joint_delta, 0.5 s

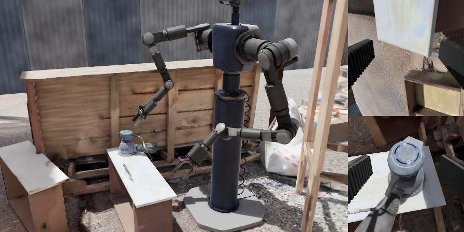R joints -12 80 107 101 5 -67 -17, 528 -285 583, 70 -8 -71, -11 -99 0, 73. L joints -70 -80 146 -99 57 63 14, 424 238 465, 73 4 -68, -68 -3 -73, 72. Camera 966 1602 1333, -33 -88 -34, -94 35 0

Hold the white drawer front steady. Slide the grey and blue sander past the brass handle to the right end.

R503503497501501500502502 L500500500499500500500502
